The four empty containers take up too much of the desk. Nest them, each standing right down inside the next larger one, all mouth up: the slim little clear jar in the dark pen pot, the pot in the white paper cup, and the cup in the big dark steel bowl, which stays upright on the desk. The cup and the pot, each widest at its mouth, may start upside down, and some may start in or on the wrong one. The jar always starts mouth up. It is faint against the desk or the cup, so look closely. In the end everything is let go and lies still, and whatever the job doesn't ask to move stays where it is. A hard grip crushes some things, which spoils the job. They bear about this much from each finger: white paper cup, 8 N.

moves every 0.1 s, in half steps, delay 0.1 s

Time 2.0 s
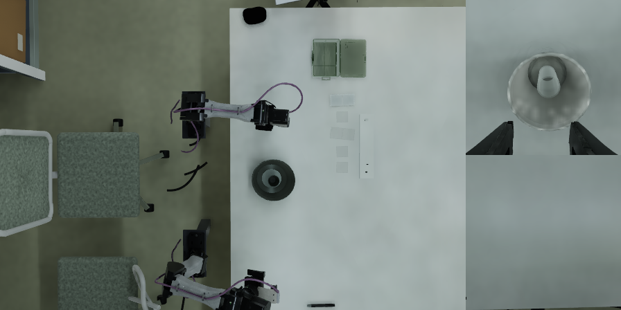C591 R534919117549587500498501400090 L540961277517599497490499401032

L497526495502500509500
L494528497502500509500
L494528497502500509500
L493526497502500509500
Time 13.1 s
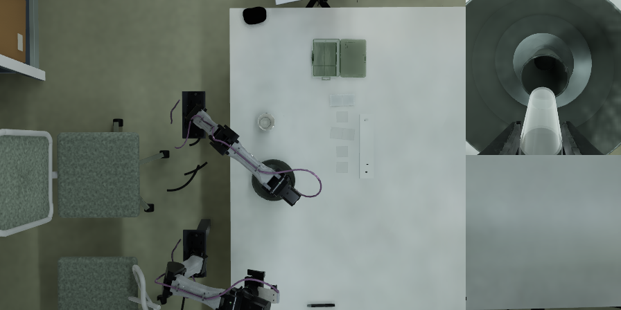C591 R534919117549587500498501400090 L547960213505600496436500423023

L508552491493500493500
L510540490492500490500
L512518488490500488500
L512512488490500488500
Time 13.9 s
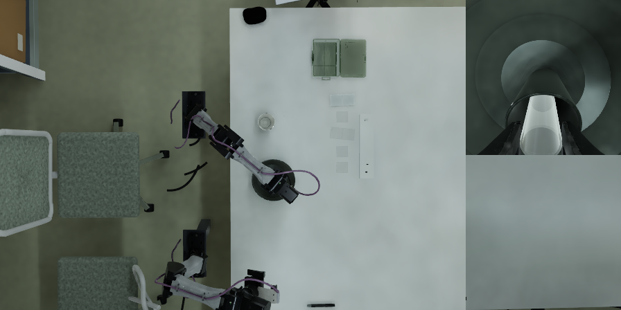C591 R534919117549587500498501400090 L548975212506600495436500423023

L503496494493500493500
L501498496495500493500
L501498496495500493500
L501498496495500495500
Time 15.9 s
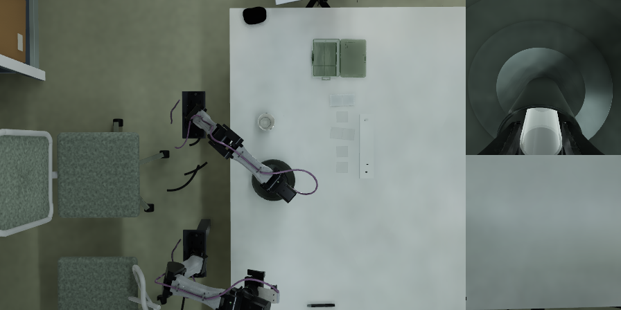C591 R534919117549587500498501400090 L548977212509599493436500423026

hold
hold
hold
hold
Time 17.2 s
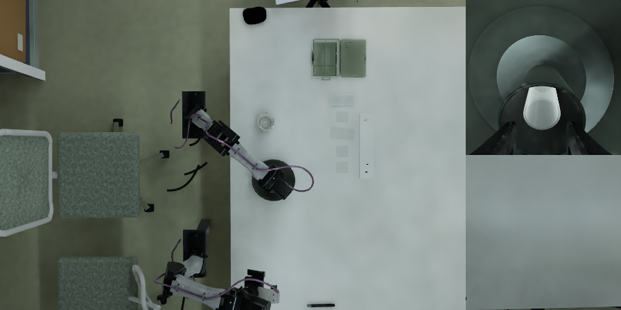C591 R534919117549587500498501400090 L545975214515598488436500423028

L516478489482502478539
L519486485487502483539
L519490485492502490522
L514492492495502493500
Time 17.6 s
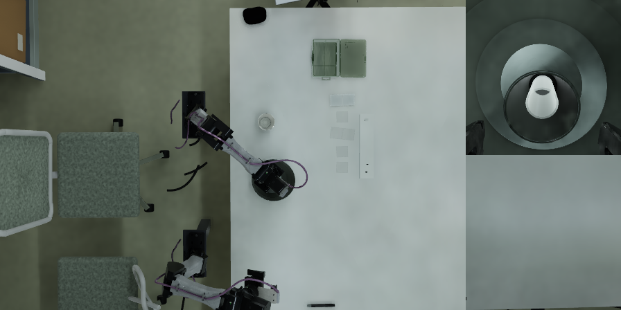C591 R534919117549587500498501400090 L546973213522596482436500423066

L509492496497502495500
L507494495
L505494497
L502494498
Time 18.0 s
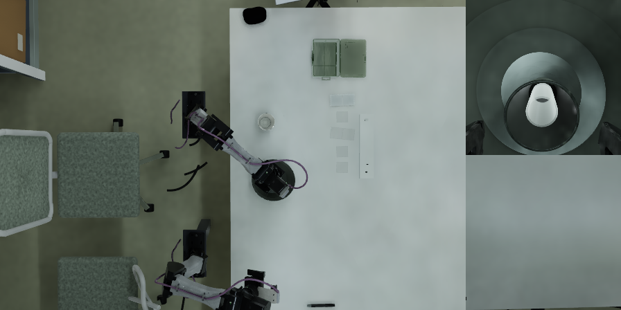C591 R534919117549587500498501400090 L547973213524595480436500423066

L502496500
hold
hold
hold
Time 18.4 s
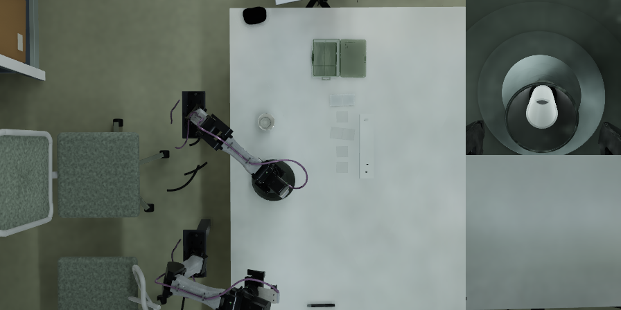C591 R534919117549587500498501400090 L547972213524595480435500424066

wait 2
L500506498
L500512498
L502520498
L502526498
L505528497
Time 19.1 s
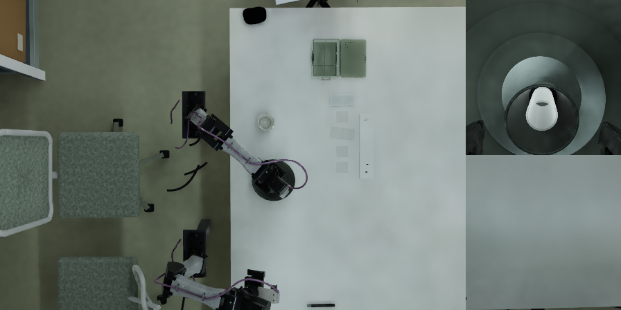C591 R534919117549587500498501400090 L547973212525595480435500424066

L505528497
L505534497
L502540498
L500538500
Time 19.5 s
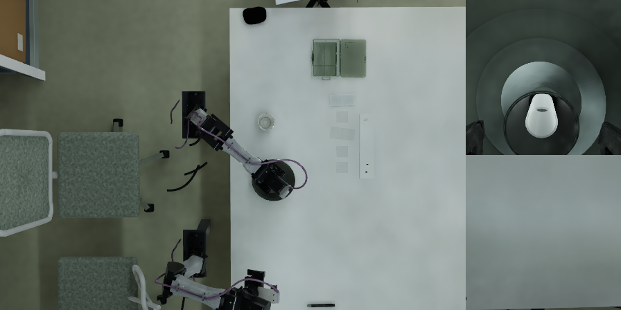C591 R534919117549587500498501400090 L548973212526594478435500424066

L500538500503500505500
L500536502503500505500
L498534502505500505500
L498532502505498507500
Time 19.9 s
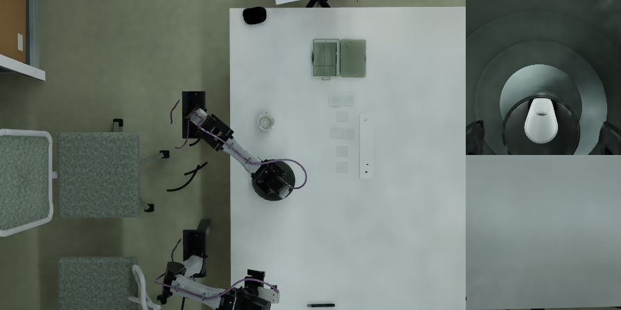C591 R534919117549587500498501400090 L548974211527594478435500424066

L498532502505498507500
L500526502503498505500
L500512500
hold
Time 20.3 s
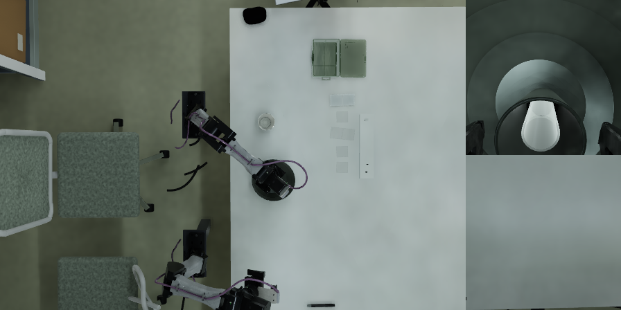C591 R534919117549587500498501400090 L548978212524595480435500424066

hold
hold
hold
L500500502500500500495
L500500502500500500495
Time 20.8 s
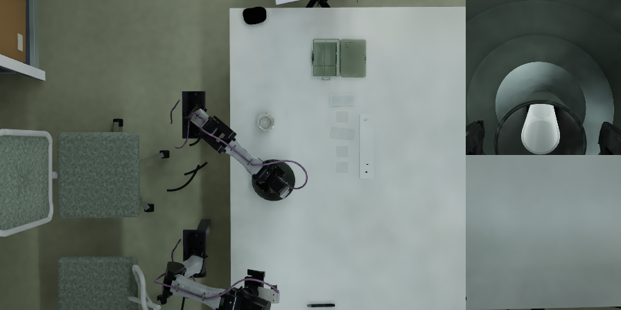C591 R534919117549587500498501400090 L548978212525595479435500424065

L500500502500500500492
L500500502500500500492
L500500502500500500492
L500498500500500500492
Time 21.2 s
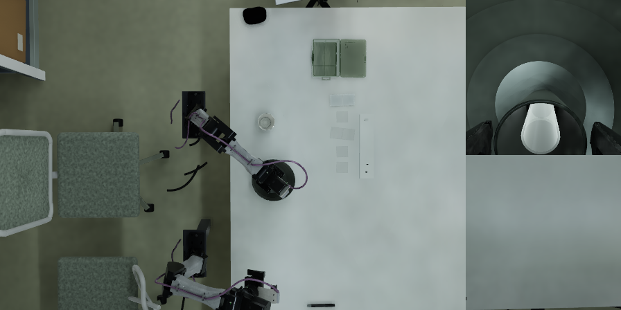C591 R534919117549587500498501400090 L548978212525595479435500424056

L500498500500500500492
L500498500500500500492
L500498500500500500492
L500498500500500500495
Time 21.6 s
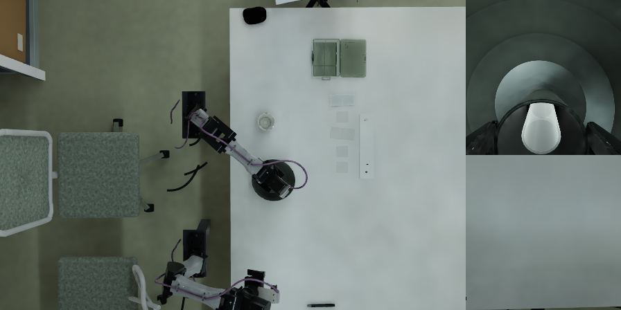C591 R534919117549587500498501400090 L548979212524595480435500424050

L500498500500500500495
L500498500500500500506
hold
L500488500
L500478500
L500448500
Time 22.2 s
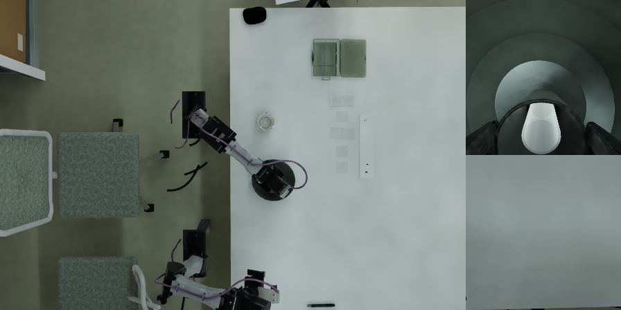C591 R534919117549587500498501400090 L547979212524595480435500424050

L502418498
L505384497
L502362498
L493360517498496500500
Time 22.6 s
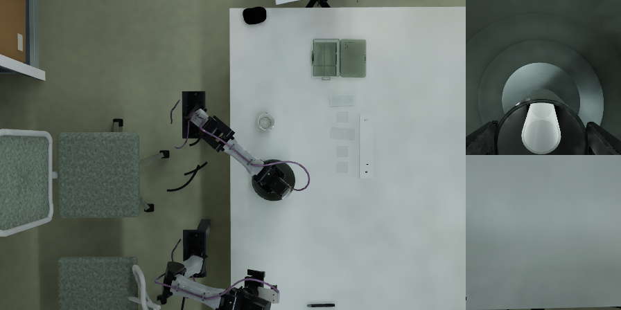C591 R534919117549587500498501400090 L549967210525595479435500424050

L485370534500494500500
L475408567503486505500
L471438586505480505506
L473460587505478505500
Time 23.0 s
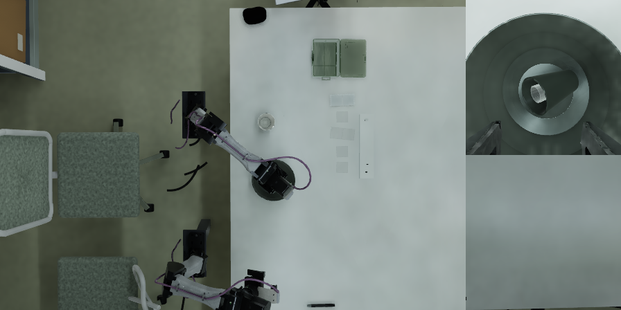C591 R534919117549587500498501400090 L549950216527594479439500421044

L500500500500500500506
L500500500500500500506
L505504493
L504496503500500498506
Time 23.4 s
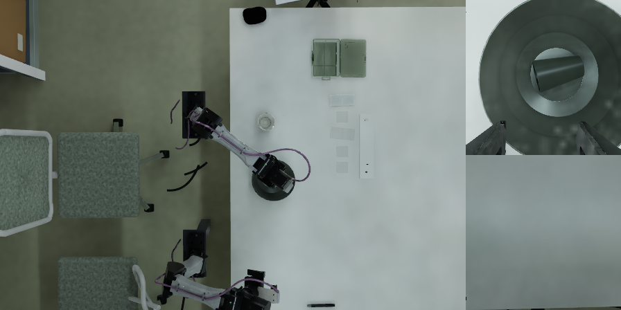C591 R534919117549587500498501400090 L547949219526594480442499419039

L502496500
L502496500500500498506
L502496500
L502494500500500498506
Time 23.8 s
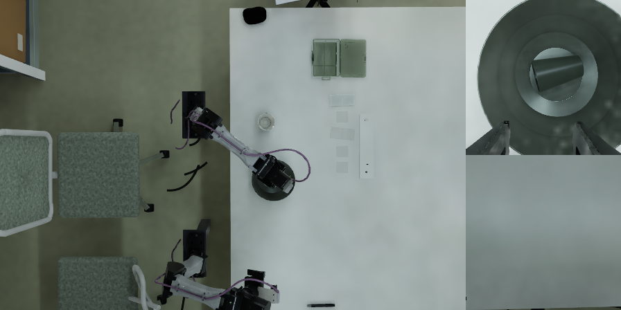C591 R534919117549587500498501400090 L547949219526594480442499419035

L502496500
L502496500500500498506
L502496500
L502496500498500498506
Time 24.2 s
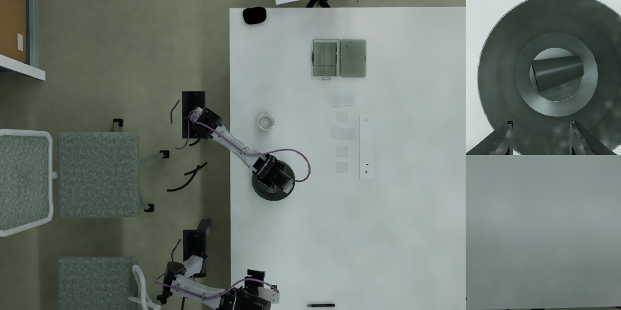C591 R534919117549587500498501400090 L547949219526594480442499419031

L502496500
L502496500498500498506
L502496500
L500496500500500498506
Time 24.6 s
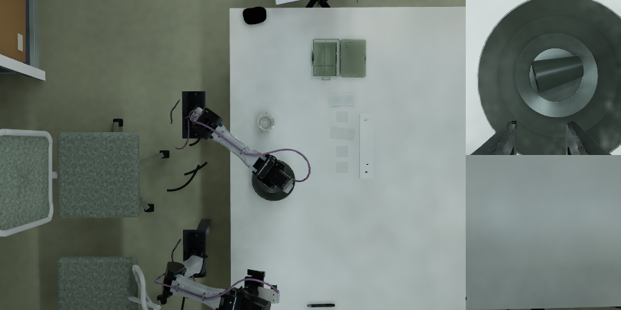C591 R534919117549587500498501400090 L548949219526594480442499419027

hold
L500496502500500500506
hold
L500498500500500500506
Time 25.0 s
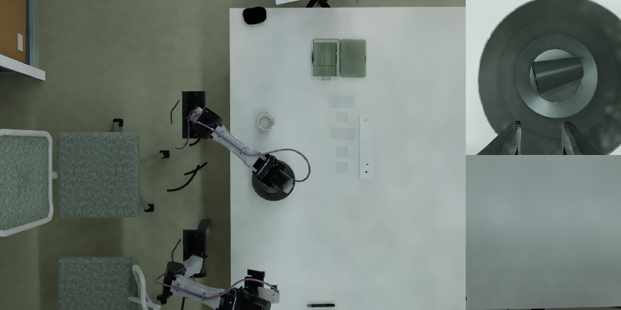C591 R534919117549587500498501400090 L548949219527594480442499419022

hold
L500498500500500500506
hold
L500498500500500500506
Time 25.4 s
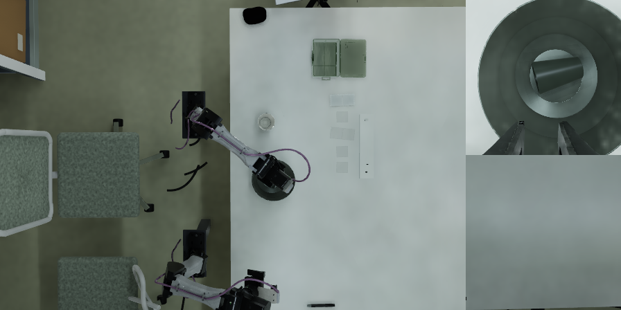C591 R534919117549587500498501400090 L548949219527594480442499419018

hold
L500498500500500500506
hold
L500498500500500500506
